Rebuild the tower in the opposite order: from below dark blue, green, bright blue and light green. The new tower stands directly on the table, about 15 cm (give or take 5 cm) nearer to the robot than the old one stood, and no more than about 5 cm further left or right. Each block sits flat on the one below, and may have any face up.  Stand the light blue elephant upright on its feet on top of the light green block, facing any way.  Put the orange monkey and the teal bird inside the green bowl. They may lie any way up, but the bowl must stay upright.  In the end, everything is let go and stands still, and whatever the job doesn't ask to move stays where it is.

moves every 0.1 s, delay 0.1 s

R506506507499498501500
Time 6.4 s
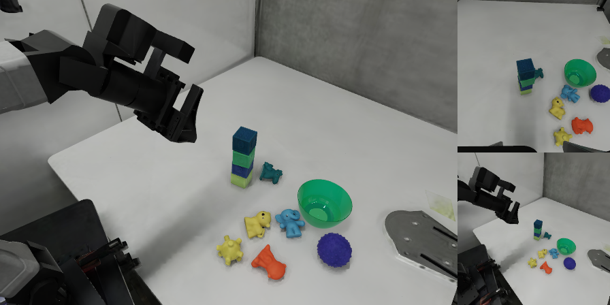C543 R477587357553565554572499431074

R513512514498497502500
R519521522496495503500
R521530525494494505500
R522532526494493505500
R522530526495493505500
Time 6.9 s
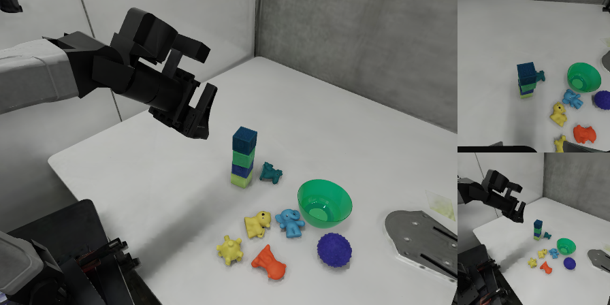C543 R483591364550567554575497434074

R522528526495492504500
R522528526495492504500
R522529527495492505500
R522530527495492505500
R522530526495492505500
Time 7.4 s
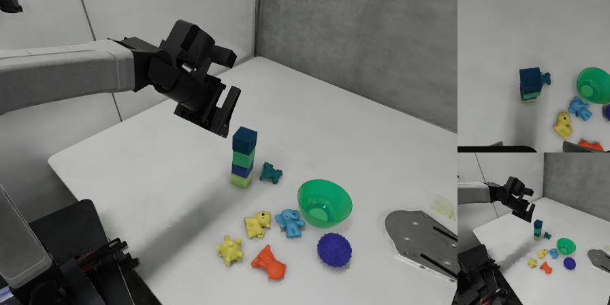C543 R493600375544572554580497440074

R521532525495492505500
R521533524495492505500
R519534522494493506500
R512528514495495505500
R510527512496495505500
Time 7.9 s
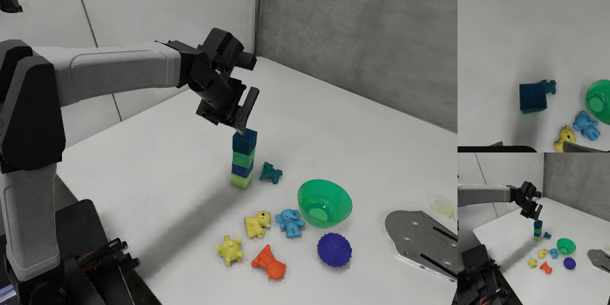C543 R502608387537576554585497447074

R509525512496495505500
R510526513496496505500
R507527508496496505500
R504527505496497505500
R503524504496498504500
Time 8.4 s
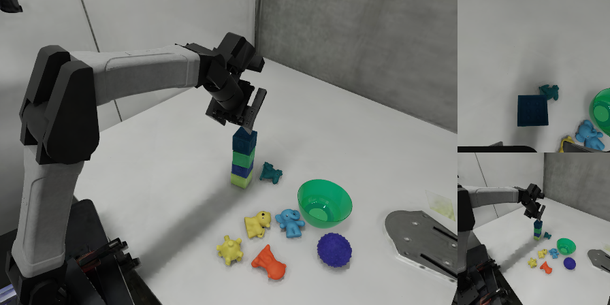C543 R507612392534577554587497450074

R503523504497498504500
R502524503497498504500
R501524503497498504500
R501524504497498504500
R502523504497498504500
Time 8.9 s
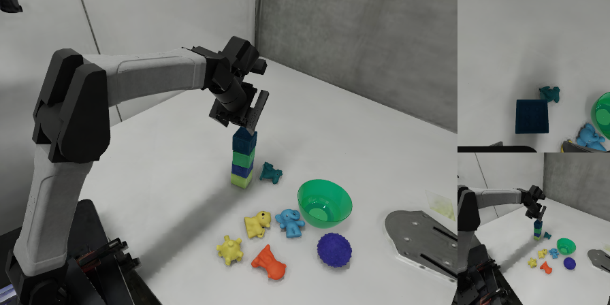C543 R508615394533578554587497451074

R500521503497498504500
R498520501497499504500
R497519500497499504500
R497519499497499504500
R497519499497499504500
R497519499497499504500
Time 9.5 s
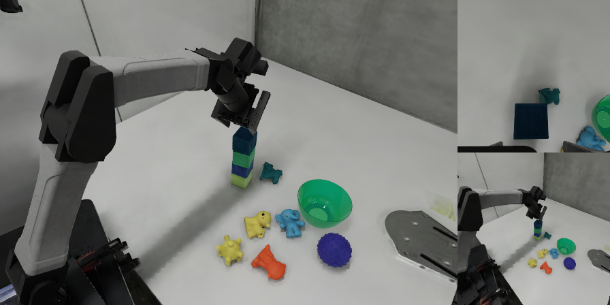C543 R510616395533578554587496452074

R497516499497499504500
R497510499498499503500
R499502500
R500498501
R500497501
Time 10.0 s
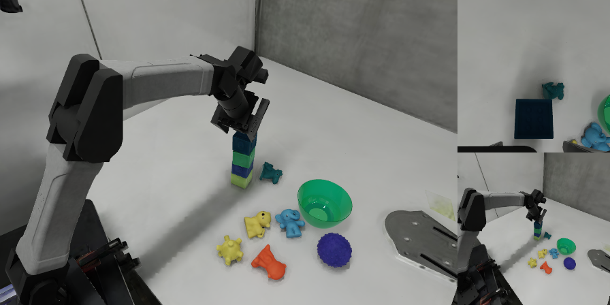C543 R509621395529581551588498453074

R500498500
hold
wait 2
R504508505
R507517510502501499500
R510527515
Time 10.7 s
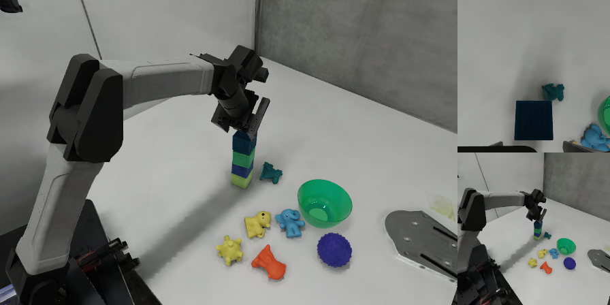C543 R509621396530580553588498453074

R510535516501501501500
R507535512
R506527512
R504512510
R503502509503501499500
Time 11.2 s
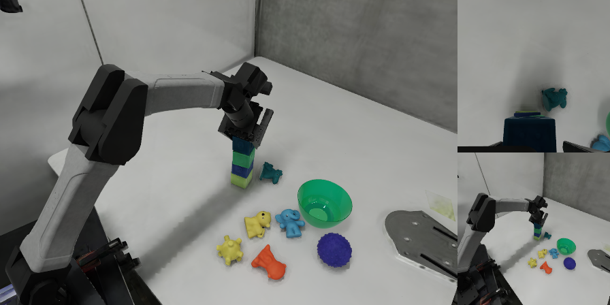C543 R513632400530580552588498453074

R501499507502501499487
R499501505502501500487
R498501504
R498501504
R498502502
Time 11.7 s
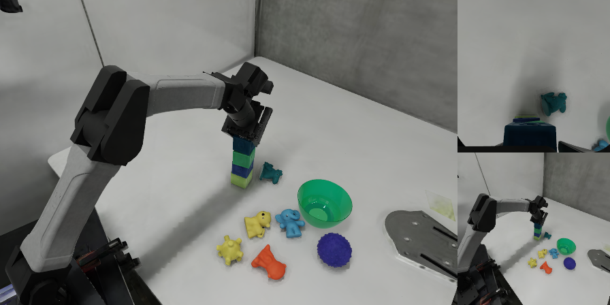C543 R514632402531578554588498452061

R498502501
R498503500
R498503499
R498503499499500501460
R498504498499500501460
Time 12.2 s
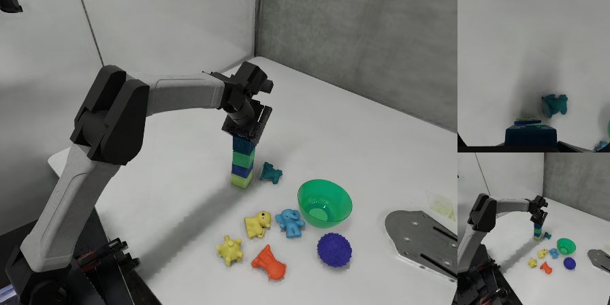C543 R514632402531578555588499452053

R499503498499500500460
R499504498499500500460
R499504498499500501460
R499503498499500501460
R499488497499499500490
R498473497499497500490
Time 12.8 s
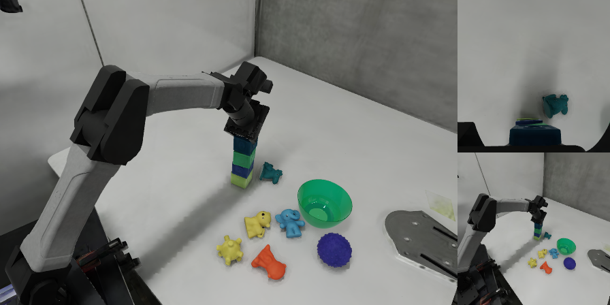C543 R514632403531578555588499452044

R491457491499494500490
R487444488502490498490
R481446484504489496490
R477451482507488494490
R474466478506488494490
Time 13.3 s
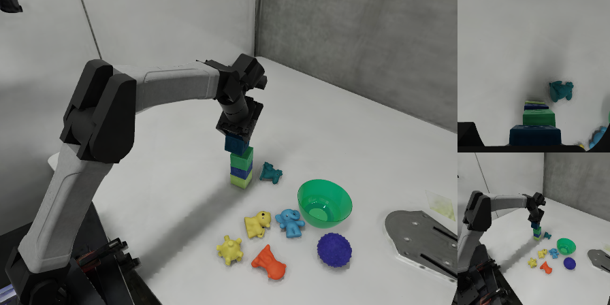C543 R508627397523583551590501457044

R475479476505489495490
R475492476504490496490
R477497476504490496490
R480500478504490496490
R483501480505490496490
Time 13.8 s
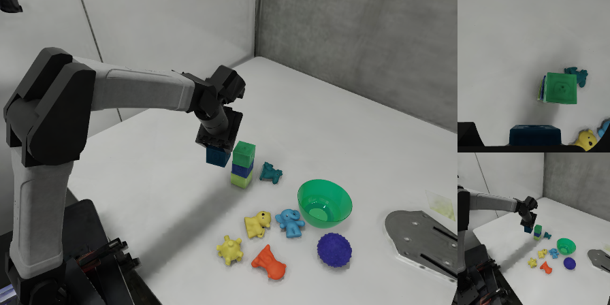C543 R495627386517582555595501469044

R487506484505490495490
R489510486505490495490
R493515490505491496490
R496517492504491496490
R500519497504491496490
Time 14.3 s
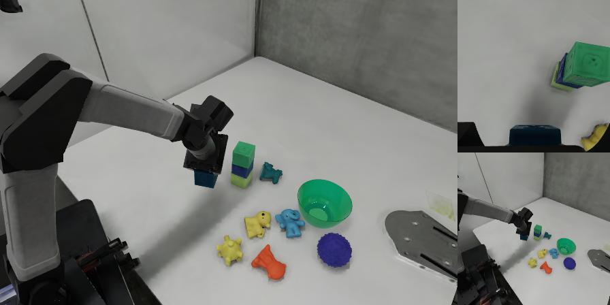C543 R486639378510582557598502480044

R502525499504491496490
R503533500502491498490
R501539497500492500490
R502527498500494500490
R504520500501495499490
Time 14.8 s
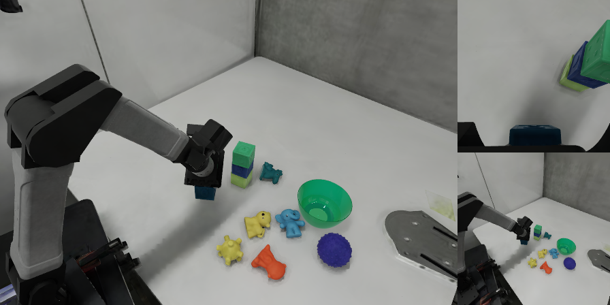C543 R485652377506580560599500490044

R507516502503495497490
R507518502503495498490
R504516499501496499490
R504513499501497499490
R506508501502497498490
